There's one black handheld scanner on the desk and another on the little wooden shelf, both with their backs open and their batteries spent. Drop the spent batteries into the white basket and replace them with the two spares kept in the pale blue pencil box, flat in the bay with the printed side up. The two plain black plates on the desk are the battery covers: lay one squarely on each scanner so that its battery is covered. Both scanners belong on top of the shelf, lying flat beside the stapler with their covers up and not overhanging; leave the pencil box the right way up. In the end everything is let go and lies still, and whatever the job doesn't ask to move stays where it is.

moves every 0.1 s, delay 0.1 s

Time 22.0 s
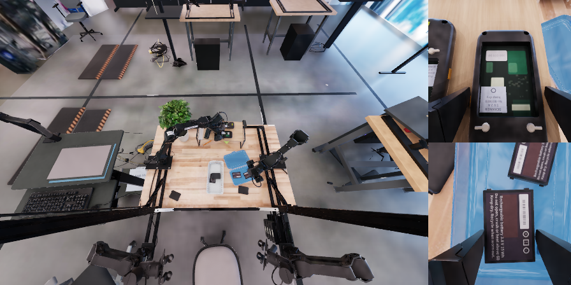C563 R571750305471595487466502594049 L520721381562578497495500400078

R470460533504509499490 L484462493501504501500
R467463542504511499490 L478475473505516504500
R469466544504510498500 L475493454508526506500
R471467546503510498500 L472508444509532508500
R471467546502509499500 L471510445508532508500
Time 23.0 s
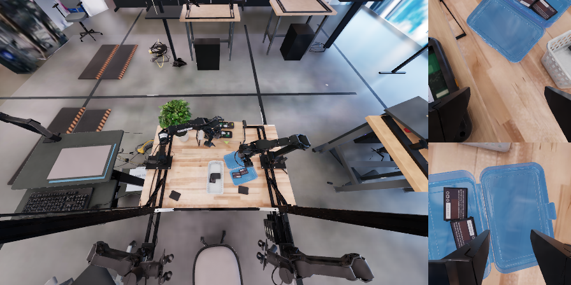C563 R552728329471596499485496599039 L506715359547586481452507413078

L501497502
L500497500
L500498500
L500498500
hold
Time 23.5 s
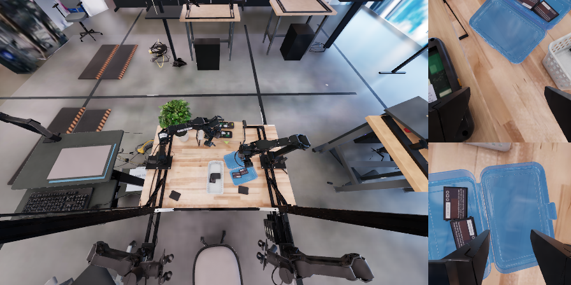C563 R552728329471596499485497599039 L506715360548586481453507412078

hold
R501503494500499499523 L497501495501503501495
R503506489500498499523 L494504490501507502495
R507514476499496499515 L487510477503515504500
R510520466499493498500 L480514467504522505500
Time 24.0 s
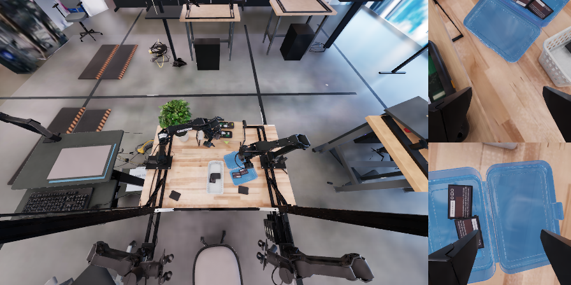C563 R554731324473596497482498598062 L503716356544587478445507417074

R514525457499491498500 L473517456504529506500
R516527454498491498500 L468519452504532507500
R514528463498493499500 L465519451503534507500
R509526474499495500500 L464518452502535506500
R504520488 L463516454501536506500
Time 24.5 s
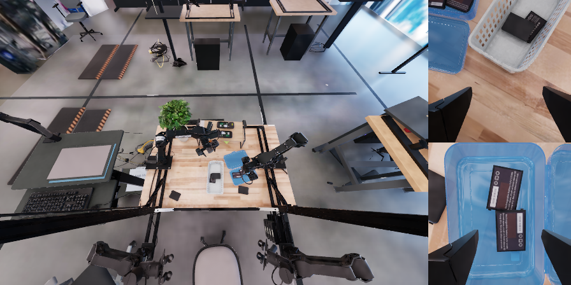C563 R561744305476597492469500595062 L487724332518592465408502460074

R499514498 L462516454501536505500
R498506502 L460515455500536505500
R499502501 L460516456500536505500
L460515458499537505500
L459514458498537505500
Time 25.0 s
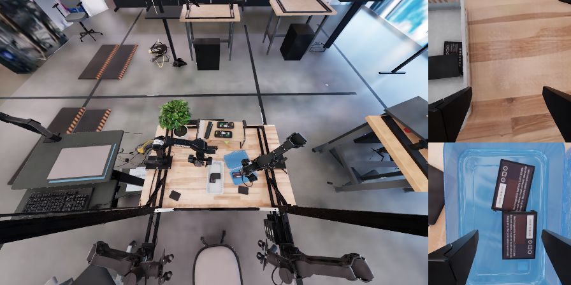C563 R560747305476597492469500595062 L468731310486592463403495523074

L458514460498537505500
L458515461498537504500
L458514462497538505500
L458513463497538505500
L457512464496538506500
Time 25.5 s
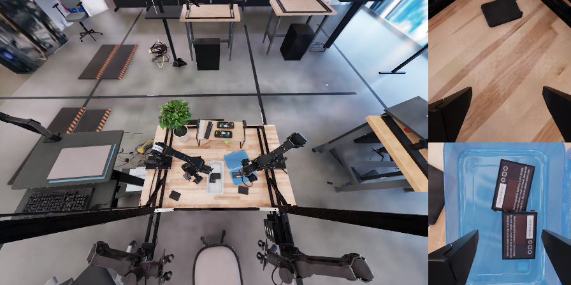C563 R560747305476597492469500595062 L447738290458588477438491578074

L457511464496539505500
L456510467496539506500
L456509467496539507500
L456509470497537507500
L457509472497536507500
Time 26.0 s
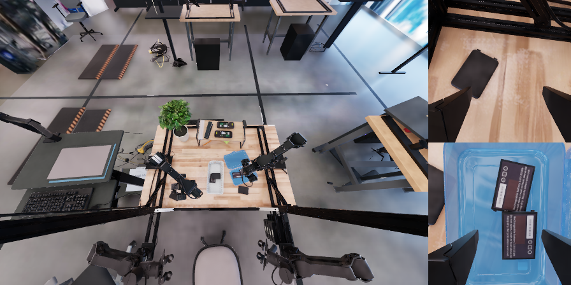C563 R560747305476597492469500595062 L426743273442581505501495600074

L463511478498531507500
L470512483498525507500
L485513491499514504500
L496513495500506501500
L501507499
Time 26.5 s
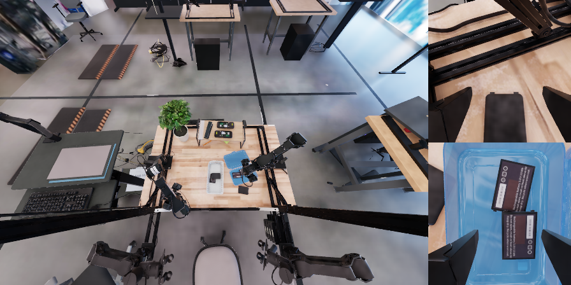C563 R560747305476597492469500595062 L414749266440576524537499593074

L501503499
hold
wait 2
R500505504501500498500 L502505499
R500509508501501497500 L503510499
R498516509501501496500 L506517498500499501500
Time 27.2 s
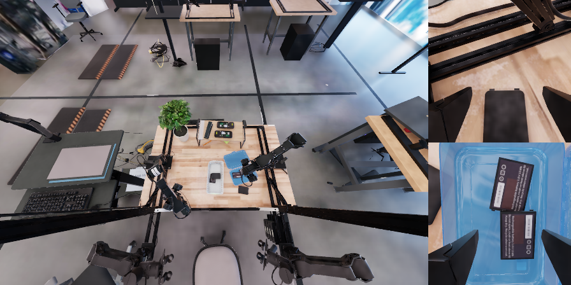C563 R560749306477597493469499595062 L415751266440576525537499593074

R497523510501501495500 L507522496
R497523506501501497500 L507521496
R498520502 L506518496
R498513500 L505512498
R499508500 L503507499
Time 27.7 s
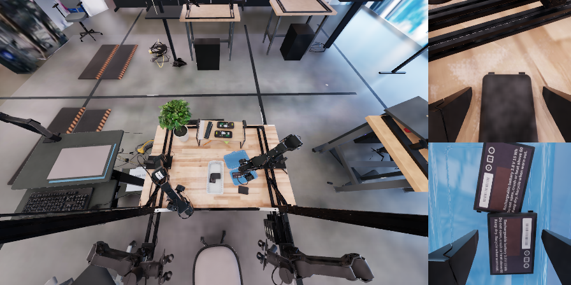C563 R559759309482598494470500595062 L418760265439576524536499593074

R500503500 L501503499
hold
hold
hold
R500499500500500500477 L501501500499501499473
